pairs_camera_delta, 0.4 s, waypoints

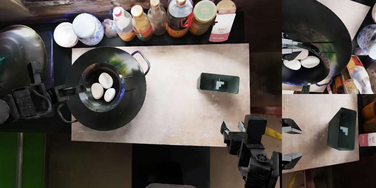R 327 113 678, 13 -42 90, 99 1 -14, 46. L -238 -19 757, 66 -24 71, 69 -19 -70, 8. Camera 871, -14 -5 -99

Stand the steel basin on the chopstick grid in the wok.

R: position x=+0 y=+0 z=+0 grip=+1 | L: position x=+1 y=+0 z=+21 rotation rx=-0.4 ry=-0.1 rz=-0.3 grip=-8
